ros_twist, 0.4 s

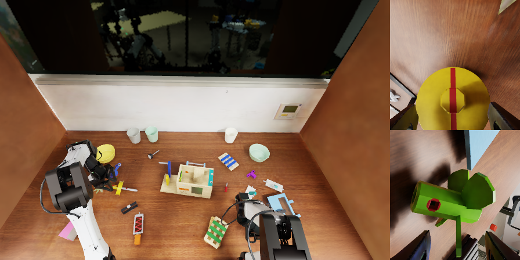R 124 -383 47, -21 -74 -64, -13 -62 77, 41. L 347 345 63, -20 -41 -89, 96 11 -26, 57. Camera -57 -32 886, 69 -3 -73, -1 -100 3

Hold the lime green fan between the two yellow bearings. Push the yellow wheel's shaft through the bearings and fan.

right_twist: {linear: {x: 0.000, y: -0.006, z: -0.006}, angular: {x: 0.00, y: 0.00, z: 0.00}}
right_gripper: {position: 0.042}
left_twist: {linear: {x: 0.001, y: 0.000, z: -0.005}, angular: {x: 0.00, y: 0.00, z: 0.00}}
left_gripper: {position: 0.057}
